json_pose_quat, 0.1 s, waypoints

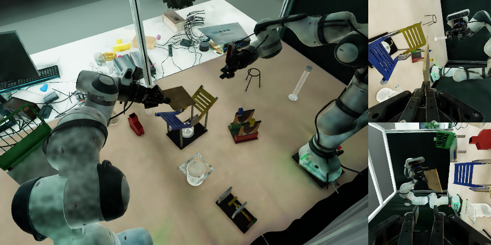R 463 -199 410, -22 98 0, 0 0 -100, 35. L 427 120 423, -28 -82 -50, -19 -46 87, 5. Camera -189 381 1154, 52 -29 -80, -49 -87 0
{"right": {"position": [0.463, -0.199, 0.410], "rotation": [0.702, -0.703, -0.078, 0.078], "gripper": 0.035}, "left": {"position": [0.427, 0.120, 0.423], "rotation": [0.495, 0.852, -0.155, -0.077], "gripper": 0.005}}

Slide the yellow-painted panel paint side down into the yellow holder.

{"right": {"rotation": [0.702, -0.704, -0.077, 0.079], "gripper": 0.036}, "left": {"position": [0.428, 0.096, 0.411], "rotation": [0.541, 0.823, -0.150, -0.089], "gripper": 0.000}}
